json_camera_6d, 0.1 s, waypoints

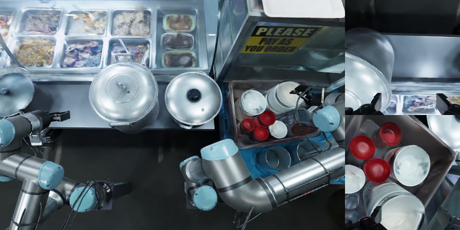R 578 -70 891, -17 -14 98, -57 -80 -21, 88. L -503 -8 837, -1 -22 98, -100 2 0, 87. Camera 1242, 0 -30 -95
{"right": {"position": [0.578, -0.070, 0.891], "rotation": [-0.807, 0.588, -0.058, -0.565, -0.797, -0.212], "gripper": 0.088}, "left": {"position": [-0.503, -0.008, 0.837], "rotation": [0.016, 0.975, 0.220, -1.000, 0.017, -0.001], "gripper": 0.087}}

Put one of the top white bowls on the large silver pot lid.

{"right": {"position": [0.659, -0.047, 0.916], "rotation": [-0.900, 0.419, -0.121, -0.385, -0.894, -0.229], "gripper": 0.088}, "left": {"position": [-0.503, -0.008, 0.837], "rotation": [0.016, 0.975, 0.220, -1.000, 0.017, -0.001], "gripper": 0.087}}
